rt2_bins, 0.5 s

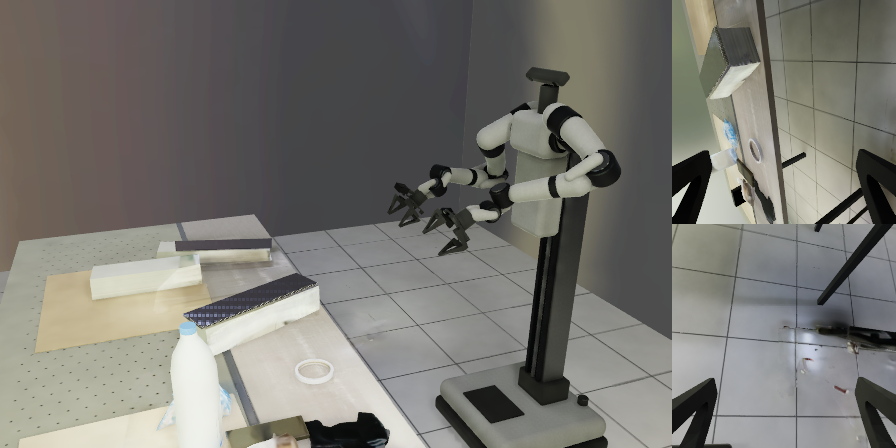R 429 -284 89, 73 -13 -67, 3 -98 22, 89. L 525 172 177, 81 -12 -57, -57 8 -82, 90. Base. Camera 1406 1699 868, -33 -88 -34, -94 35 0

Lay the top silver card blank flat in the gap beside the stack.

0 128 128 128 128 128 128 2 128 128 128 128 128 128 2 144 127 128
